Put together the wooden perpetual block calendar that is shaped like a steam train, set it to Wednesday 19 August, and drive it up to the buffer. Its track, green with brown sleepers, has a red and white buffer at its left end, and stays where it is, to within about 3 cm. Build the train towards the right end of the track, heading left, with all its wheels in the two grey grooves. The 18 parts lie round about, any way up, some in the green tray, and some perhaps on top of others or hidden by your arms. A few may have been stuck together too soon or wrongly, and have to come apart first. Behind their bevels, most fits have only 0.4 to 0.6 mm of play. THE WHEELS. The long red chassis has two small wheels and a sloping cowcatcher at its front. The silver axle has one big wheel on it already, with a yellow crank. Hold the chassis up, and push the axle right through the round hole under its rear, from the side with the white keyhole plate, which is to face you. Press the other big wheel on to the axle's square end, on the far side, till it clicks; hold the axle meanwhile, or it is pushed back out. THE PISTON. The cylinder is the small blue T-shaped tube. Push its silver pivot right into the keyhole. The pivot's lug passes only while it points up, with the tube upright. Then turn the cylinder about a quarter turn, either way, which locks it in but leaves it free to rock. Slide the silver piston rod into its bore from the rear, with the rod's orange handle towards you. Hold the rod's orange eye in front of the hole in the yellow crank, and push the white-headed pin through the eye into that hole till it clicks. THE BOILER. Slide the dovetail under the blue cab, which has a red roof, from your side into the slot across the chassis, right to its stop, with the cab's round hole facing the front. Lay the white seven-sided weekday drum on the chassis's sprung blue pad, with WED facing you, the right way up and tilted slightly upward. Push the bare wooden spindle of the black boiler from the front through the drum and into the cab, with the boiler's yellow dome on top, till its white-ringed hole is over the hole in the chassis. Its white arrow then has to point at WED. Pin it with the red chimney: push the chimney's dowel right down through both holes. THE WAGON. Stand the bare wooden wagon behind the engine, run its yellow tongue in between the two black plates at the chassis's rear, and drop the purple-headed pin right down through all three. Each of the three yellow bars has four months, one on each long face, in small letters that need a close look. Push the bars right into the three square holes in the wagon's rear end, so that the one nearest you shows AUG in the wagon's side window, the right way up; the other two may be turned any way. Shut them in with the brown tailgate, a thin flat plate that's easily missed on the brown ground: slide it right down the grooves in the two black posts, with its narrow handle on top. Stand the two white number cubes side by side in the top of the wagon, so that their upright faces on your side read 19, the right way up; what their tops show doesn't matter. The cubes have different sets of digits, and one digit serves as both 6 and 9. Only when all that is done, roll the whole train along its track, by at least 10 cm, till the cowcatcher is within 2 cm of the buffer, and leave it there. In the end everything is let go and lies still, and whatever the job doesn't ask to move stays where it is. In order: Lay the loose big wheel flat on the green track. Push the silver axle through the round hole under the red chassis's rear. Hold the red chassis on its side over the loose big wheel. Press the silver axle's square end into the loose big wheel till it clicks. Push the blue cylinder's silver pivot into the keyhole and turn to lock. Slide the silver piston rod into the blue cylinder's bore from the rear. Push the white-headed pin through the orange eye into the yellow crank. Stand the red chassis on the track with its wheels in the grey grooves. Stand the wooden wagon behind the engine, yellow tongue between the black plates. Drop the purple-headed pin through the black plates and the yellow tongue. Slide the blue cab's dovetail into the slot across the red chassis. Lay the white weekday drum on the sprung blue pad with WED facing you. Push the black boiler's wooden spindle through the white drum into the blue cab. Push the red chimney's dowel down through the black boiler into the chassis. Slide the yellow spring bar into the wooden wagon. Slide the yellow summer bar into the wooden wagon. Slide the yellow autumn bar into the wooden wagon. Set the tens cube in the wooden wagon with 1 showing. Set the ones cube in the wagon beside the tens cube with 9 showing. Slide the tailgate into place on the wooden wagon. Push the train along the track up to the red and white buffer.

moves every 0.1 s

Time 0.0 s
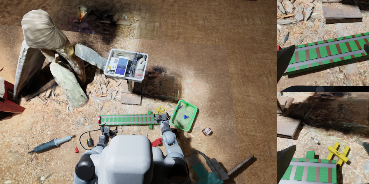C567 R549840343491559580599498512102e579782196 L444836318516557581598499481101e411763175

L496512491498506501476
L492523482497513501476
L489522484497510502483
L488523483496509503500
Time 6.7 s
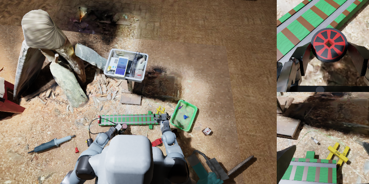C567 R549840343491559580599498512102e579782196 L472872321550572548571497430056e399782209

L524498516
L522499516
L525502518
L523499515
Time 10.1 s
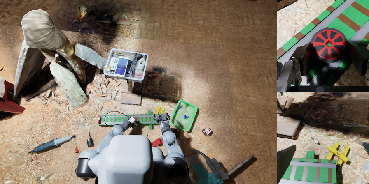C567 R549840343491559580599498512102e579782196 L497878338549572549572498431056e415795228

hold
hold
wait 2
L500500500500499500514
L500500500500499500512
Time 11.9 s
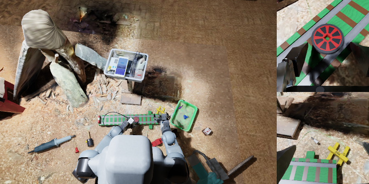C567 R549840343491559580599498512102e579782196 L494874334548573549572499431066e411793224

L488467479499500501500
L493463470497501503512
L496460463496503504512
L498476461497503504508
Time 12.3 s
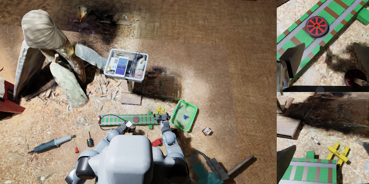C567 R549840343491559580599498512102e579782196 L490861321546577544571499429076e403787215

L498492464497503504500
L498504461495503505500
L498502476497502503500
L499510479498501502500
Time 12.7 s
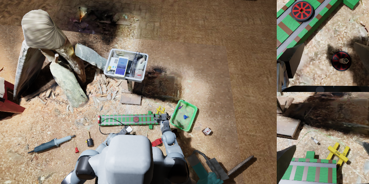C567 R549840343491559580599498512102e579782196 L489861309543581539568499427077e400783210

L497519476498501503500
L497524470496502504500
L497518478497502503500
L497517486498501502500
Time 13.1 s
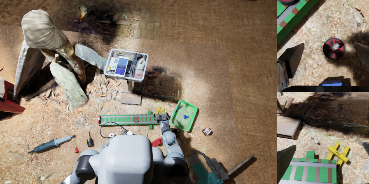C567 R549840343491559580599498512102e579782196 L488868300541584535567499425077e400782207

L497518490
L498519490499500502500
L499515491
L500512493499501501500
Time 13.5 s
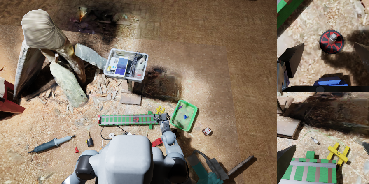C567 R549840343491559580599498512102e579782196 L488874297539585535566500425077e400782206

L499510495
L499508496
L499508497499500501500
L499508496
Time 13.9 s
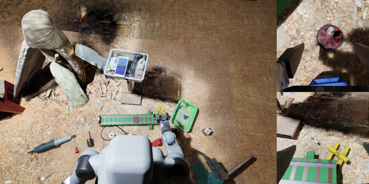C567 R549840343491559580599498512102e579782196 L487878295539586533566499425077e400782206

L500508497
L500505499
L500503499
hold
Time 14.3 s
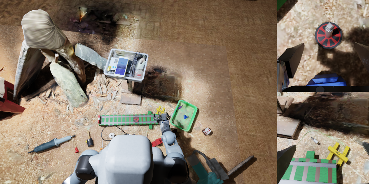C567 R549840343491559580599498512102e579782196 L487879294538586533566499425077e401782207

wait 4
L504509503
L507517506499500499500
L507518506
L505515506
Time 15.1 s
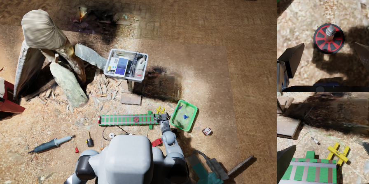C567 R549840343491559580599498512102e579782196 L489885296539586532566498425077e404785209

L505512504
L504509503
L503507503
L503507503
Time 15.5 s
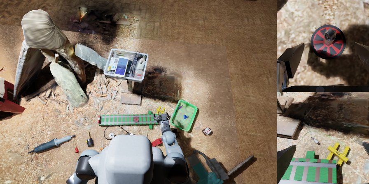C567 R549840343491559580599498512102e579782196 L491888297539586532566498425077e406787210

L503507504
L503507503
L502505503
L501502502
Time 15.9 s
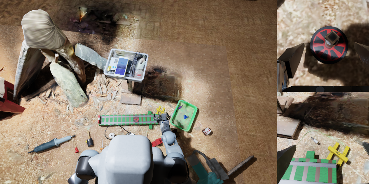C567 R549840343491559580599498512102e579782196 L492891298539586532566498425077e408788212

L500500501
L501500500500500499460
L500500500500500499460
L499500500499500500460
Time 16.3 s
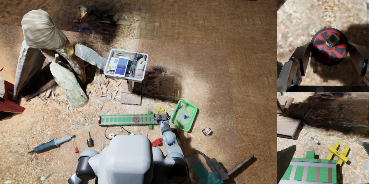C567 R549840343491559580599498512102e579782196 L492891298540586532566498425056e408788212

L499500500499500500460
L499500500500500500460
L499500500500500500460
hold
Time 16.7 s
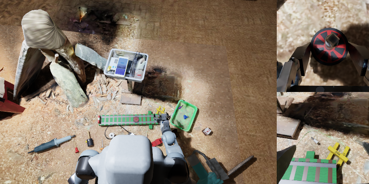C567 R549840343491559580599498512102e579782196 L493890298540586532566498425056e408788212

hold
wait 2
R494498496497500508473 L499487501500500499490
R488496492495500516473 L500474502
R489493491495501518480 L503464509504499493490
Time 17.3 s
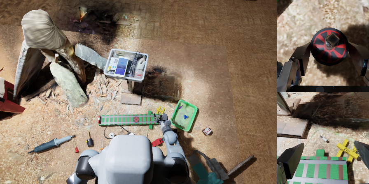C567 R545839341482560578598514512078e579782195 L492884299541585533566497425056e406786211

R490494490495501517494e507494496 L507461513506499487490
R494496494497501510500e513494500 L501476508504499491490
R495497495497500509500 L501476510504499491490
R488496492495500514500 L504469512505499487490
